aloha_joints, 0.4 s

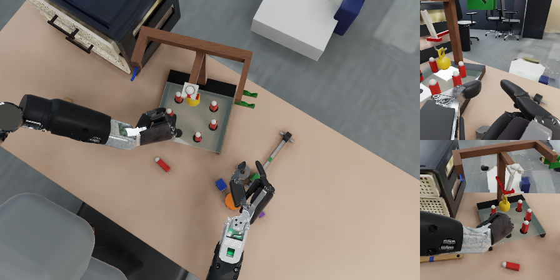R joints -14 -23 -5 -115 -19 33 -20, 419 -274 144, 90 40 -18, 40 -91 0, 25, tips 23 26 159, 9 59 150, -2 34 79, -16 33 80, -26 24 71. L joints -100 24 -106 -73 -55 25 -15, 478 -14 58, 86 -9 -50, -10 -99 0, 25, tips -23 25 160, -10 59 148, 2 34 81, 17 32 80, 27 23 72. Camera 226 -231 1097, 21 8 -97, 39 -92 1
[-1.745, 0.423, -1.859, -1.267, -0.961, 0.432, -0.259, 0.24, -0.023, 0.025, 0.160, -0.010, 0.059, 0.148, 0.002, 0.034, 0.081, 0.017, 0.032, 0.080, 0.027, 0.023, 0.072, -0.246, -0.403, -0.082, -2.002, -0.339, 0.580, -0.357, 0.24, 0.023, 0.026, 0.159, 0.009, 0.059, 0.150, -0.002, 0.034, 0.079, -0.016, 0.033, 0.080, -0.026, 0.024, 0.071]

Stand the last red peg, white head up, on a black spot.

[-1.791, 0.518, -1.801, -1.482, -0.896, 0.468, -0.371, 0.30, -0.023, 0.026, 0.160, -0.010, 0.058, 0.148, 0.002, 0.034, 0.081, 0.017, 0.032, 0.080, 0.027, 0.023, 0.072, -0.246, -0.403, -0.082, -2.002, -0.339, 0.580, -0.357, 0.30, 0.023, 0.026, 0.159, 0.009, 0.058, 0.150, -0.002, 0.034, 0.079, -0.016, 0.033, 0.080, -0.026, 0.024, 0.071]
